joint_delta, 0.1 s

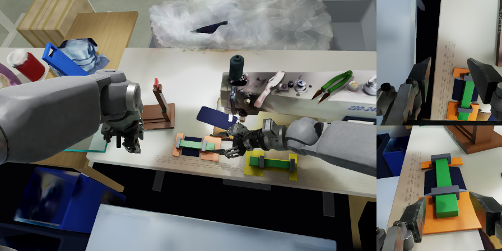R joints -152 -54 82 86 76 16 -25, 487 69 49, 9 88 -46, 99 -11 0, 55. L joints 91 75 -36 -106 112 -14 -47, 428 288 175, 1 14 -99, 100 -1 1, 44. Camera 154 -2 870, 44 18 -88, 8 -98 -16

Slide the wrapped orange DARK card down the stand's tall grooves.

R487488501489498507507499 L500500500500500500500501
